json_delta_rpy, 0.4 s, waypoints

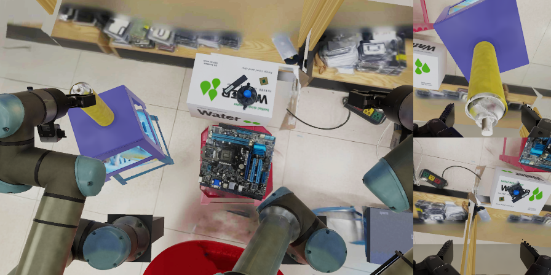R 377 -367 866, 49 0 -87, 1 100 0, 87. L 415 386 752, 44 1 -90, 0 100 1, 88. Camera 142 -13 1524, 20 4 -98, 0 -100 -4

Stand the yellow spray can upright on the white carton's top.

{"left": {"position": {"x": 10.8, "y": 0.5, "z": -23.8}, "rotation": {"roll": 0.3, "pitch": -0.6, "yaw": -0.1}}}
